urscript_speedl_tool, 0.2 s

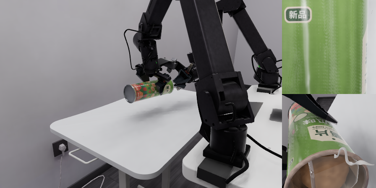R 131 216 820, -80 21 -56, -19 79 58, 3. L 51 224 771, 16 93 33, 63 16 -76, 69. Camera 326, 0 30 95, 100 0 0

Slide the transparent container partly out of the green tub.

speedl(in_tool([-0.002, 0.015, -0.089, 0.03, -0.03, 0.05]), a=5) # right
rq_move(255) # right
speedl(in_tool([0.009, 0.000, -0.001, 0.00, 0.03, 0.00]), a=5) # left
rq_move(91) # left
